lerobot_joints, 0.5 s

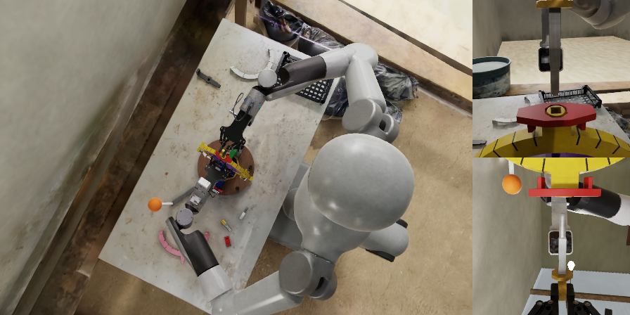R joints 33 55 -36 -117 -122 -19 -40, 359 1 433, 13 98 -13, -99 13 -1, 8. L joints -42 45 64 -84 -44 -7 -60, 362 15 241, -12 -96 -27, -99 13 0, 14. Camera 256 127 1434, 6 -12 -99, -91 -42 0
{"right_j1.pos": 32.8, "right_j2.pos": 55.1, "right_j3.pos": -35.6, "right_j4.pos": -117.1, "right_j5.pos": -121.9, "right_j6.pos": -19.3, "right_j7.pos": -39.9, "right_grip.pos": 11, "left_j1.pos": -42.1, "left_j2.pos": 45.4, "left_j3.pos": 63.7, "left_j4.pos": -84.1, "left_j5.pos": -43.6, "left_j6.pos": -6.8, "left_j7.pos": -60.1, "left_grip.pos": 20}

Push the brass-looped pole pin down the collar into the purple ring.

{"right_j1.pos": 31.7, "right_j2.pos": 55.2, "right_j3.pos": -36.2, "right_j4.pos": -116.8, "right_j5.pos": -122.8, "right_j6.pos": -18.0, "right_j7.pos": -40.0, "right_grip.pos": 0, "left_j1.pos": -42.1, "left_j2.pos": 45.4, "left_j3.pos": 63.7, "left_j4.pos": -84.1, "left_j5.pos": -43.6, "left_j6.pos": -6.8, "left_j7.pos": -60.1, "left_grip.pos": 0}
